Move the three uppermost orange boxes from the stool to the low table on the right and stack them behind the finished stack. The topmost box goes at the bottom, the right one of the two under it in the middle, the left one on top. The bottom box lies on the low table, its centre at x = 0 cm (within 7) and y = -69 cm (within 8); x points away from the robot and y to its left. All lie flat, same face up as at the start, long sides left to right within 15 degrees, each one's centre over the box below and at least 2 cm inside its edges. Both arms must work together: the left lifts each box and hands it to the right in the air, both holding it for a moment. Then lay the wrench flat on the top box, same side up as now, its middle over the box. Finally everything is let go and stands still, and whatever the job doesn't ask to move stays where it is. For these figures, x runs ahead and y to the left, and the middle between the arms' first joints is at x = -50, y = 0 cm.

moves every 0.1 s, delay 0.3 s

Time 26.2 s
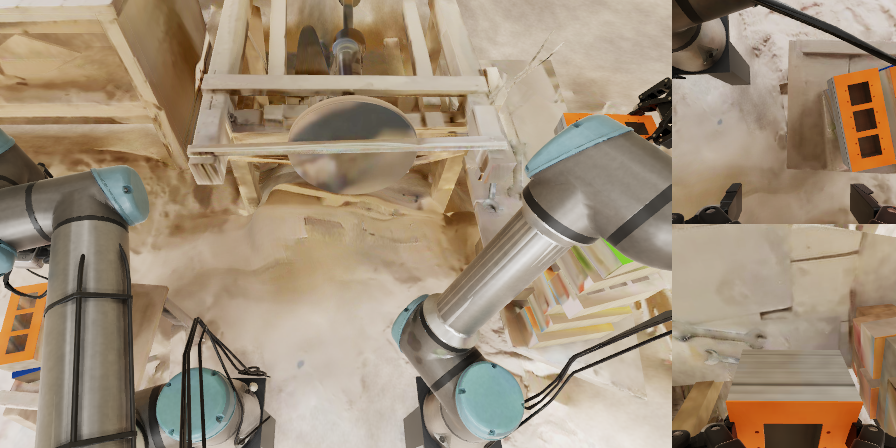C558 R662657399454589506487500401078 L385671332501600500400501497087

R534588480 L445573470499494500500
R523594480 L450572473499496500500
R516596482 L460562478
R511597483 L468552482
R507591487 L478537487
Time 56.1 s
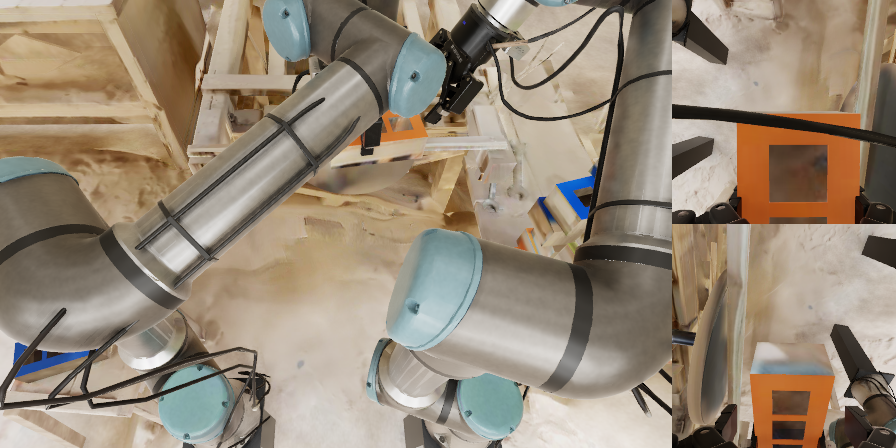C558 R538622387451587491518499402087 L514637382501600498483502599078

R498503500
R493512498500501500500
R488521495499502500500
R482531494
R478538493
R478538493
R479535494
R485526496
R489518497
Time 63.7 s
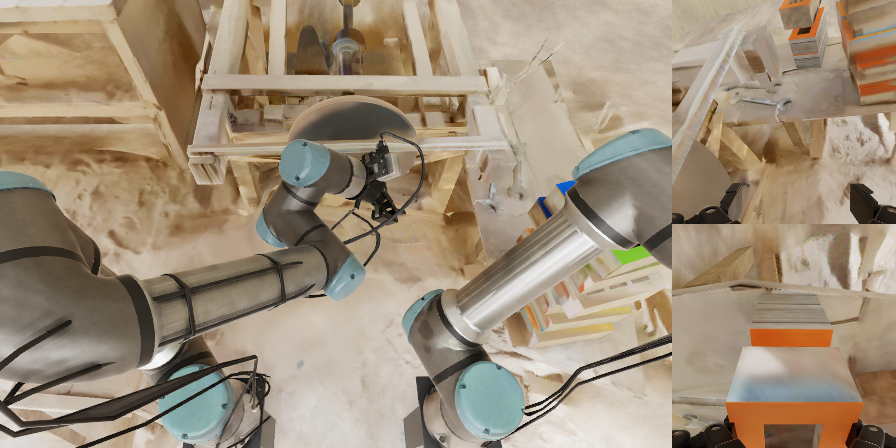C558 R682689389449586509484501401078 L537677380564570532514530406087

L500502499
L500502499
L500502499
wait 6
R500500500
R500501500
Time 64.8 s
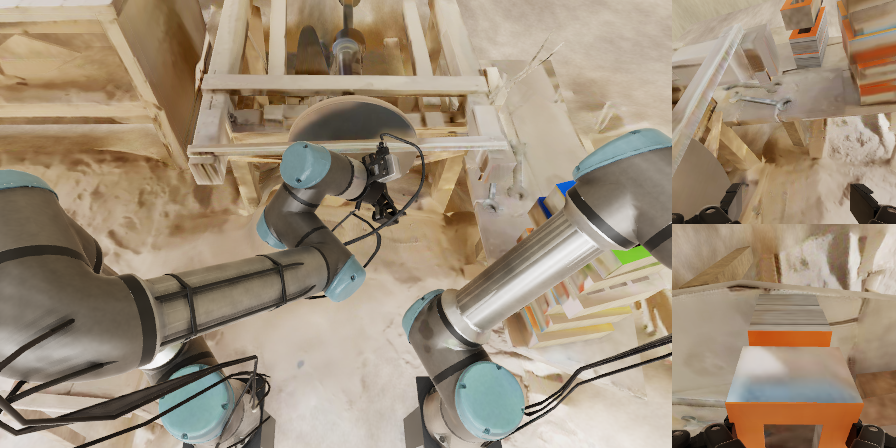C558 R682690389449586508484500401078 L538678379564570532515530406087

R500507500
R500513500
R500518500
R500522500
R500520500
R500517500
R499513500
R499509500
R499506500
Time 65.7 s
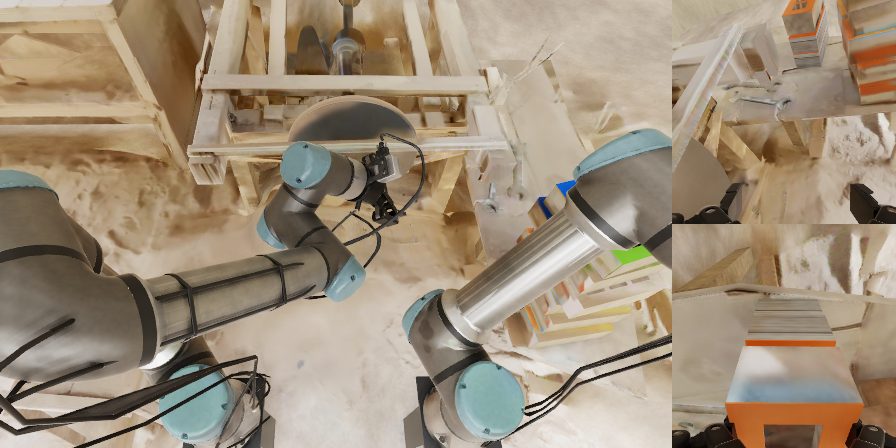C558 R682694389449586508484500401078 L538678379564570532515530406087

R499504500
R500503500
R500502500
hold
hold
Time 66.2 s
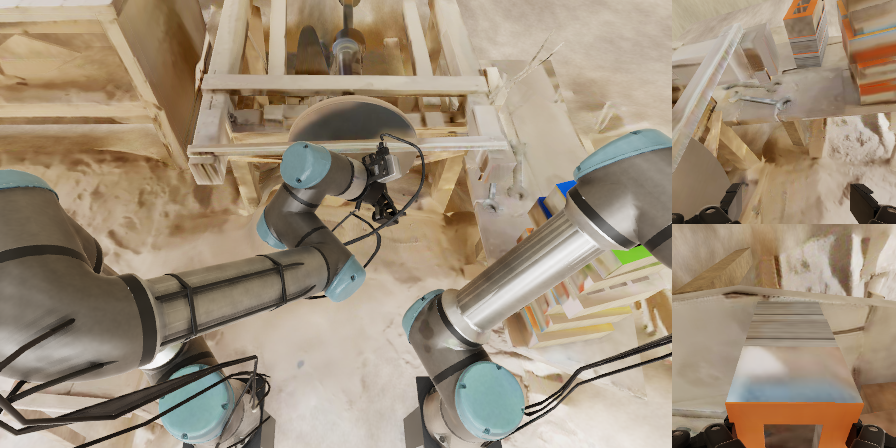C558 R682696389449586508484500401078 L538678379564570532515530406087

hold
R500501500500500501514
R500500500500500501510
R500500500500500501510
R500499500500500501510
R501497500500500500510
R502493500
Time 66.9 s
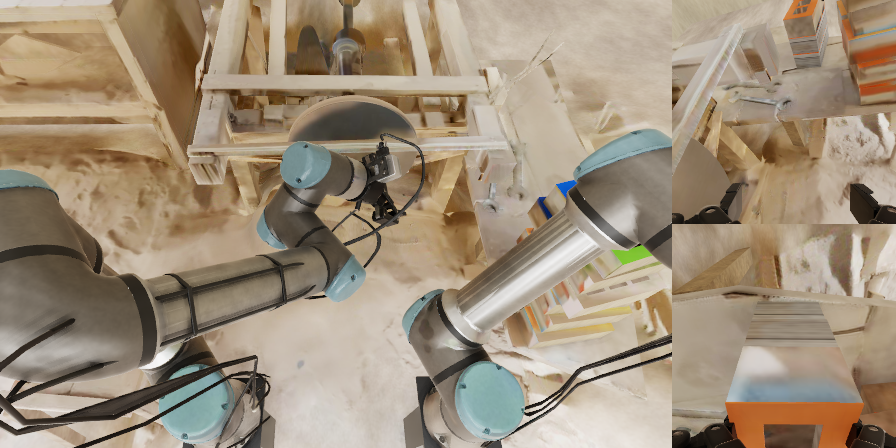C558 R682696389449586509484500401078 L538678379564570532515530406087

R508480499
R514467498
R514451499
R512439501
R502432505
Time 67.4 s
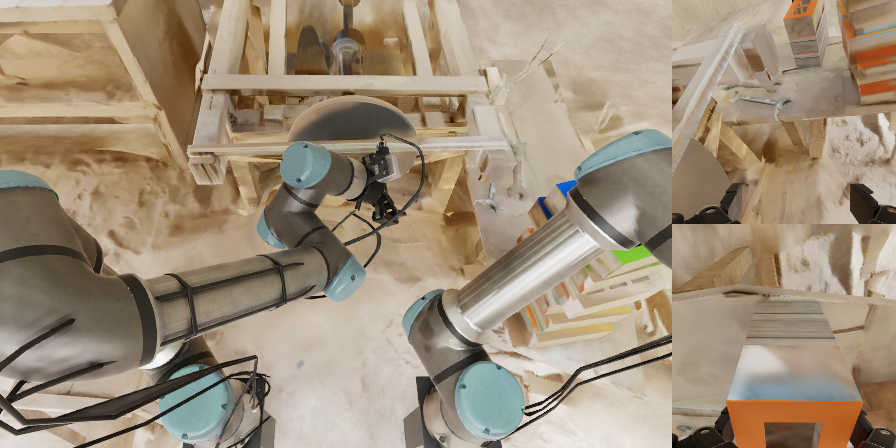C558 R682694389449585509484500401087 L538678379564570532515530406087

R492429509
R489442509
R488456508
R491470505
R494481503
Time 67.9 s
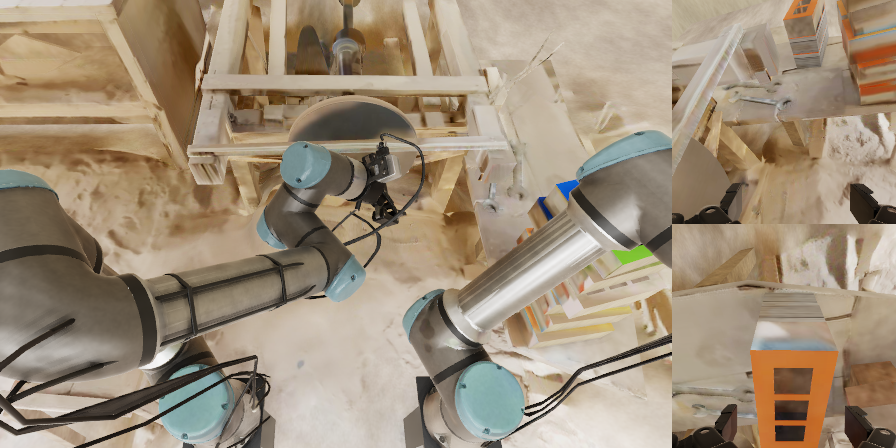C558 R684676390449585508484500401087 L538678379564570532515530406087

R496488502
R498493501
R499495501
R499496500
R500497500
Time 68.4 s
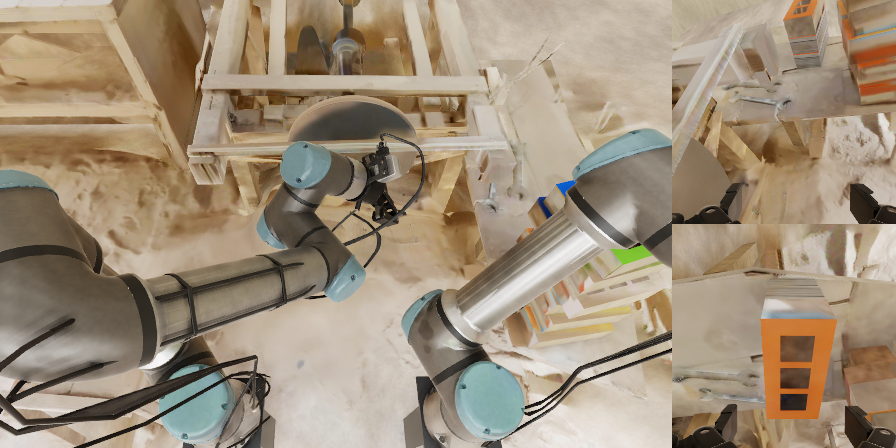C558 R682670391449585508484500401087 L538678379564570532515530406087

R500498500
hold
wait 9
R500499500500500500472 L500500500500500500477
R499498501500500500472 L500500500500500500477
R494490504500500499472 L500500500500500500477
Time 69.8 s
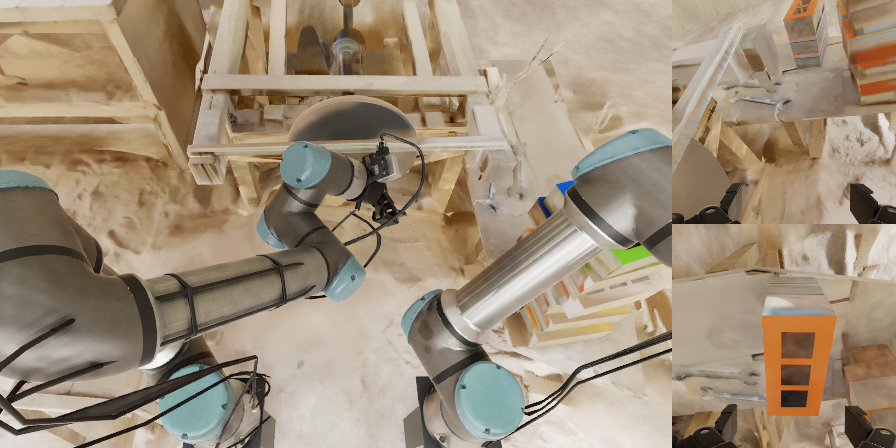C558 R682669391449586509484500401087 L538678379564570532515530406087

R489483508499500498490
R476469515499500496481 L500500500500500500489
R464457521498500495500
R448449524498499493500
R434445525498498492500
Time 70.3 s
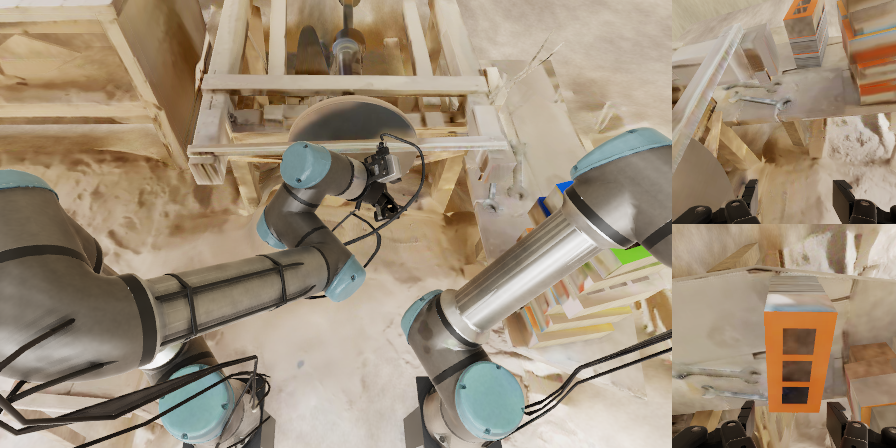C558 R681667392450586508484500401061 L538678379564570532515530406064

R421447523499497491500
R412450520499496491500
R406454517499495491500
R402456514499494491500
R400460508499493491500 L501501501
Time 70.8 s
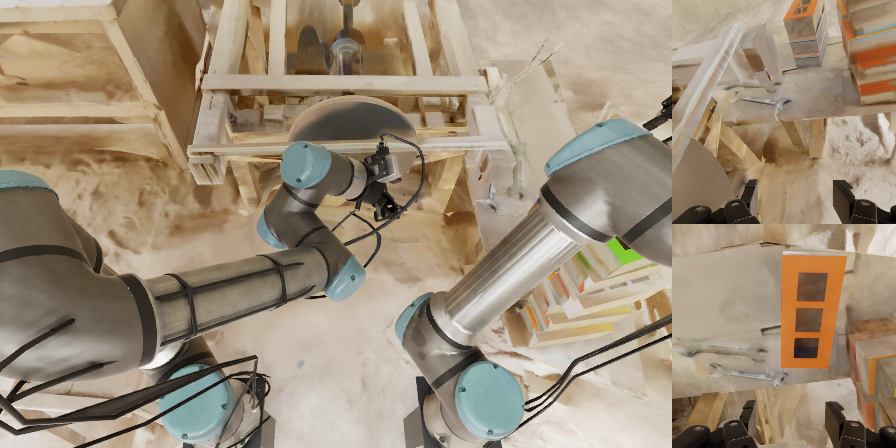C558 R662650400457590506486500401060 L538678379564570532515530406064

R398462502499492492500 L503502501
R397466494499491493500 L512508504499499496500
R396469487500491494500 L521514506498498493500
R396471481500490494500 L537525510497496488500
R395473477500490495500 L550534513495494484500
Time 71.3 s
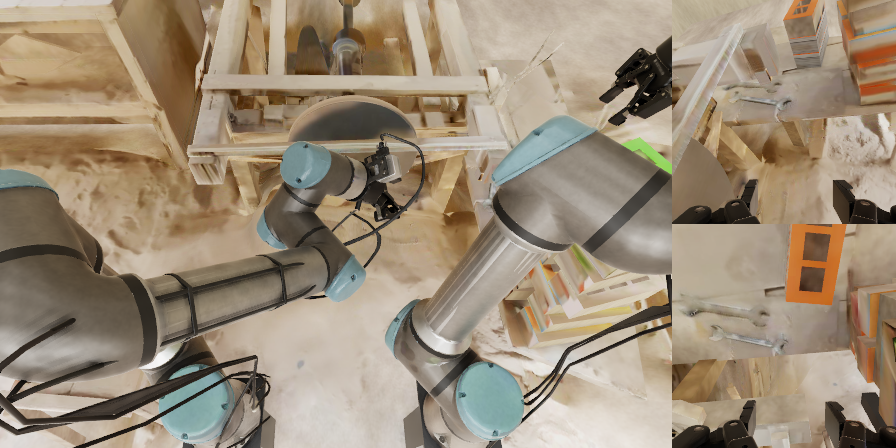C558 R633637404465594503493500400060 L538678380564570532515530406064

R396476475500490495500 L561543516494493481500
R398479474500490495500 L569549518493492478500
R402488473500490496500 L574551520493491476500
R405496473500491496500 L576554520493491475500
R410506473500492496500 L577554520493490475500
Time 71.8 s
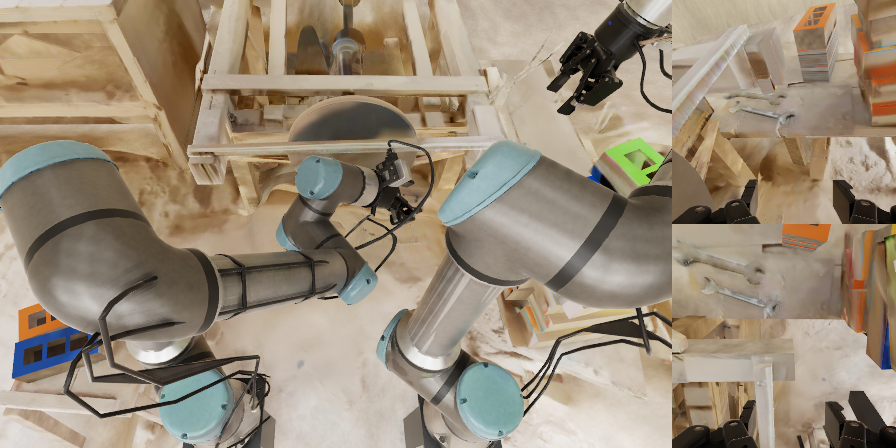C558 R601628399470596499503500400060 L551687384572561533524523406064

R414514473500493496500 L577555520493490476500
R417520473500494496500 L574553519494489479500
R419524473500495496500 L572551518495489482500
R423525474500495496500 L568548517496488487500
R426525475500495496500 L565545517497487491500
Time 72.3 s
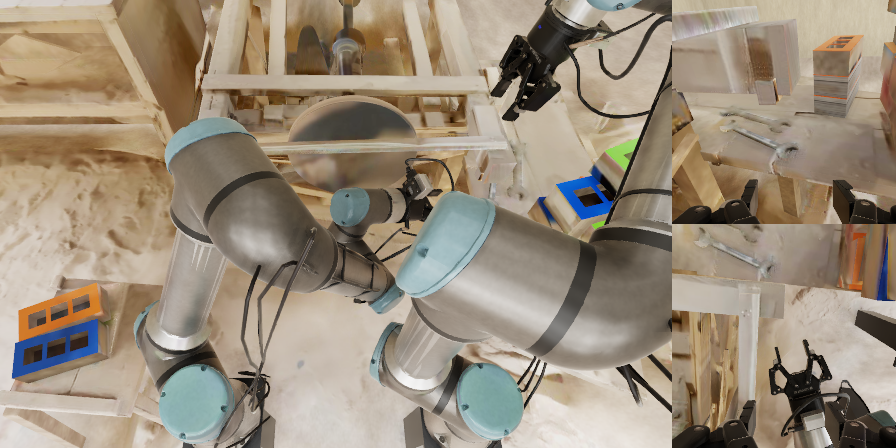C558 R573628392475597497512500401060 L574703390581544537538508408064

R438521479500496497500 L560541516498486495500
R449518483500497498500 L556538515499486498500
R465513488 L549533513499486499500
R477509492 L543530512500488500500
R487506495 L534526511500489500500
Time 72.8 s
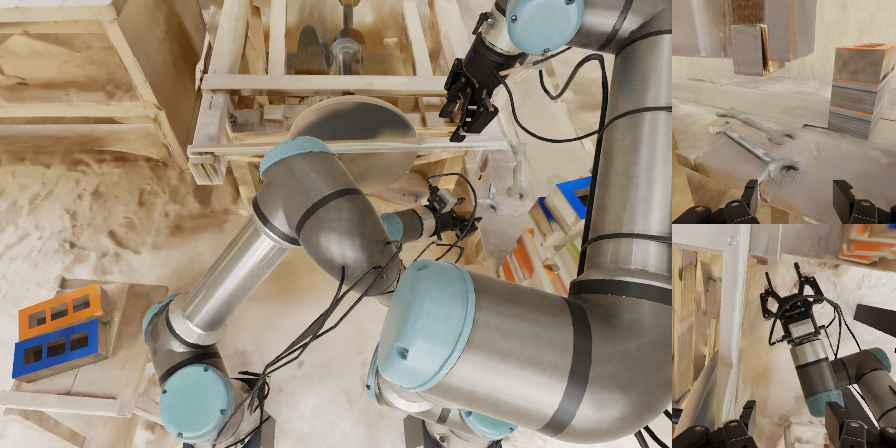C558 R551635385479598496517500401060 L594716395580537547550501414064

R493504498 L528522510500491500500
R497503499 L521519508500493500500
R499502500 L516517506500495501500
L511515504499497501500
L507514502
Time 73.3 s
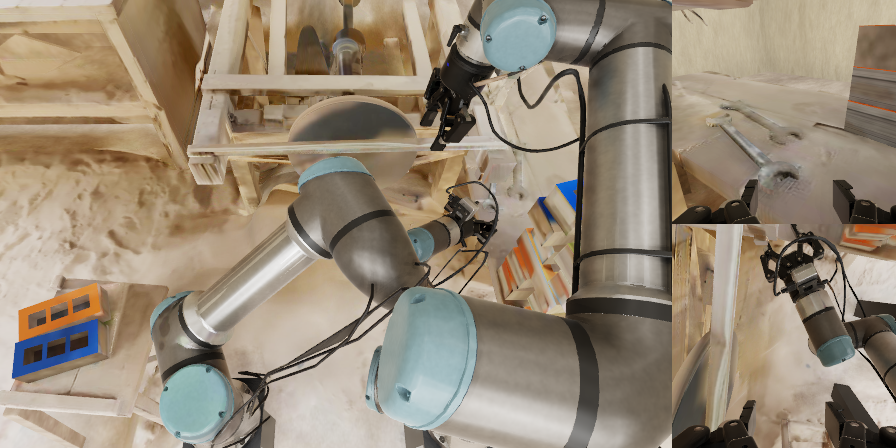C558 R546636383479598496517500402060 L605723399574537556560500420064

L504512501
L503512500
L502511499
L501510499
L501508499
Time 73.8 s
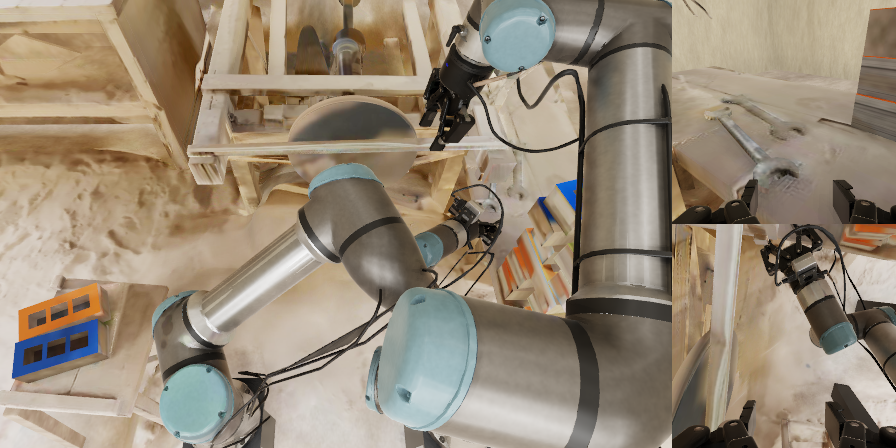C558 R546636383479598496517500402060 L608727400573537558562500422064

L501507499
L501507499
L500507498
L500507498
L500507498
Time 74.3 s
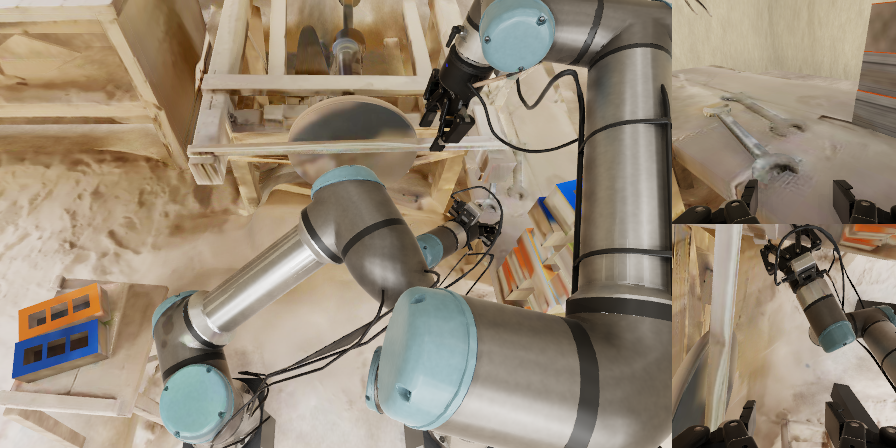C558 R546637383479598496517500402060 L608728400573537558562500422064

L500507498
L500507498
L500507498
L500507498
L500507498
L500507498
L500507498
L500507498
L500507498
L500507498
L500507498
L500507498
L500506499
L500503500500499501500
L500500502500497501500
L501499508499493501500
L501497514499488502500
L502497520499483502500
L503496524499480502500
L504496526499478501500
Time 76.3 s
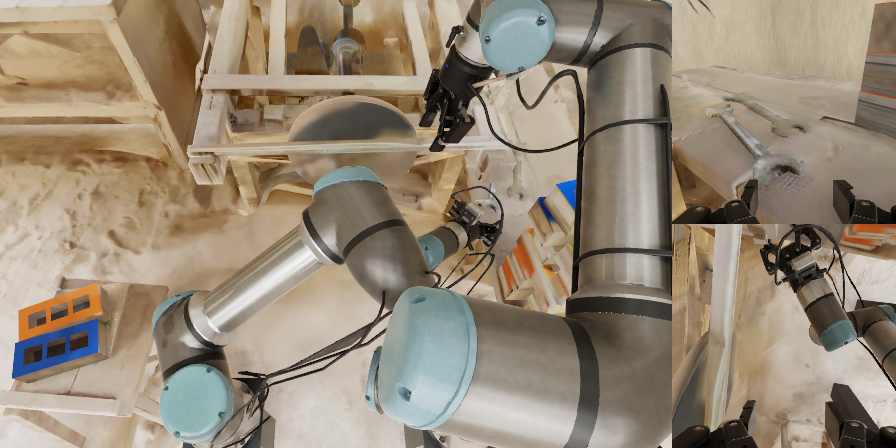C558 R546637383479598496517500402060 L608728401571537560565500424064

L504497526499477500500
L504499526499478500500
L504501525500478500500
L504502524500481500500
L504502522500483500500
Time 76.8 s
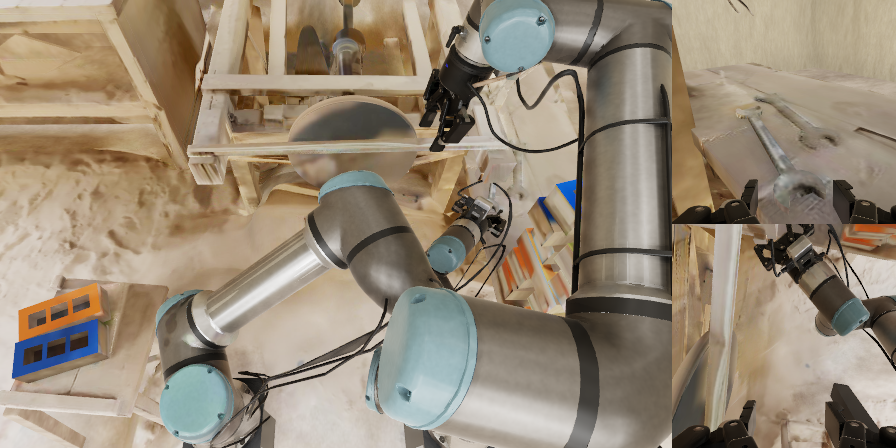C558 R546637383479598496517500402060 L609727409555539574580500440064

L503502518500487500500
L503503514500490501500
L503503509500494501500
L502503506500496501500
L502502503
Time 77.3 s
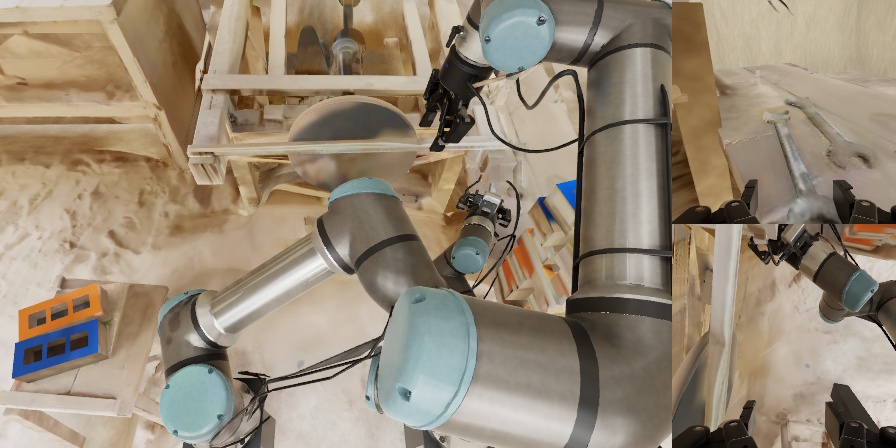C558 R546637383479598496517500402060 L610727415542538582589500454064

L501502501
L501502500
L501502499
L501502499
L501502499
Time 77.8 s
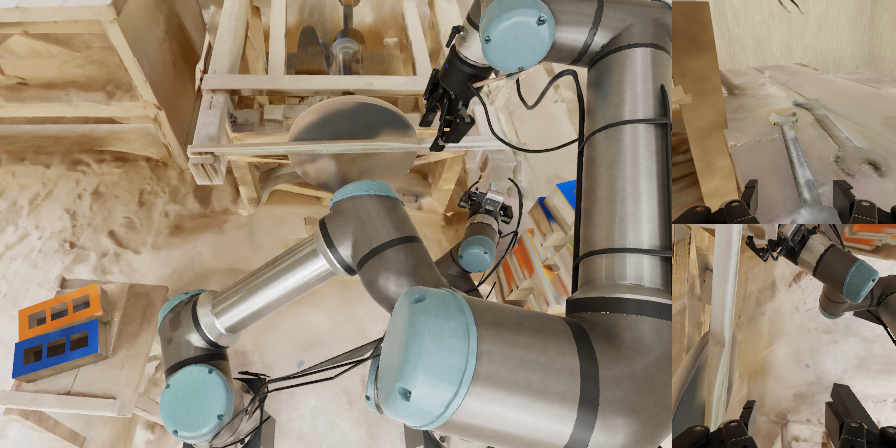C558 R546637383479598496517500402060 L611727418538539584591501458064

L501502499
hold
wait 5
L499500500500500500460
L499500500500500500460
L499501501500500500460
